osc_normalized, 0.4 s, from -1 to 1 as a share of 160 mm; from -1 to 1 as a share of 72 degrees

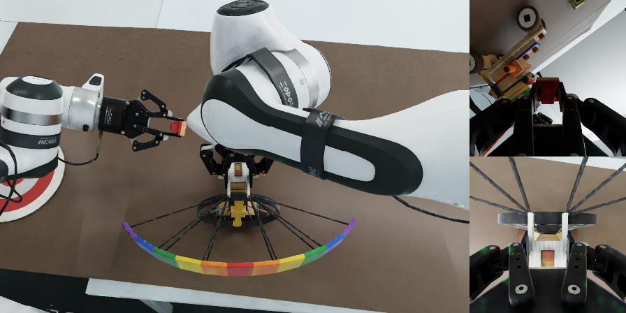R 307 37 203, -27 -3 -96, -12 99 1, 44. L 442 188 171, 9 -94 -32, 81 -12 57, 31. Camera -7 8 859, 49 6 -87, 10 -99 -1

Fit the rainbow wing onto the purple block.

[-0.001, 0.001, 0.000, 0.000, 0.000, 0.000, 0.92, -0.221, -0.030, 0.009, -0.045, -0.211, -0.048, 0.99]
